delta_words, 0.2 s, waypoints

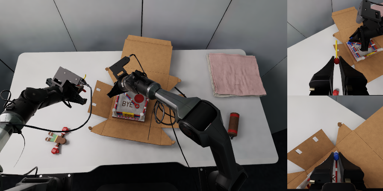R -81 779 400, -34 86 38, 74 0 67, 14. L -228 681 337, 34 74 58, 86 0 -51, 13. Camera 859, 3 91 41, 100 -3 0

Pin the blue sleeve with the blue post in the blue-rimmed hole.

R right 0 tipaway 0 open 13 L right 0 tipaway 0 close 13
